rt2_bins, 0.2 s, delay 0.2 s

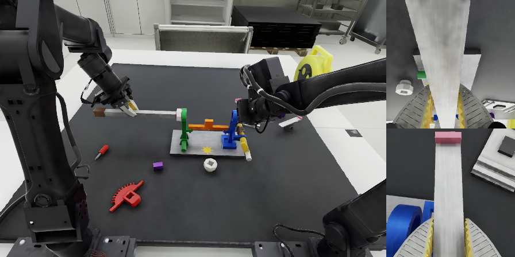R 363 -128 141, 70 10 -71, 14 -99 1, 20. L 360 221 138, 1 -50 -86, 100 1 0, 16. Camera -155 38 522, 76 -1 -65, 2 -100 4

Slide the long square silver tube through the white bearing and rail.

0 128 128 128 128 128 128 255 128 124 128 128 128 128 255
